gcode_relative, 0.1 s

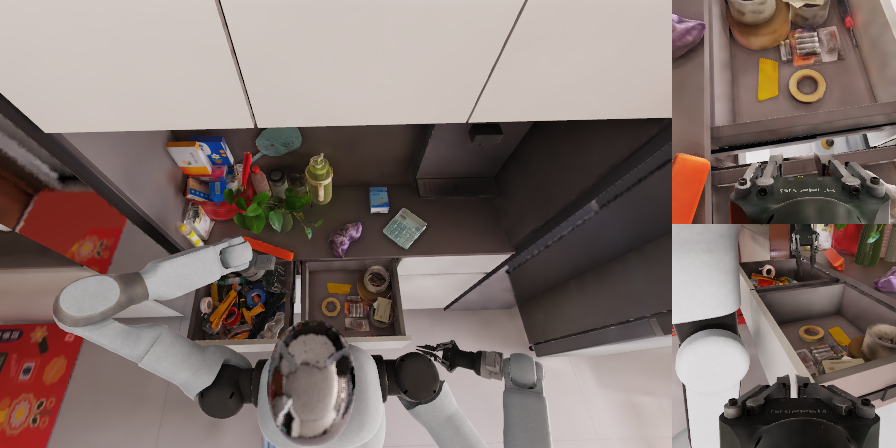R 90 -308 246, 31 83 -47, 94 -35 0, 7. L 319 125 227, -5 -42 -91, -99 14 0, 36. Camera -25 -36 1327, 48 -2 -88, -4 -100 0

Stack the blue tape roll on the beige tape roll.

T1 G91 G1 X0.0 Y0.0 Z0.0 A0.0 B0.0 C0.0 S6.0
T2 G91 G1 X4.4 Y24.6 Z-1.7 A0.0 B-0.1 C0.6 S35.7
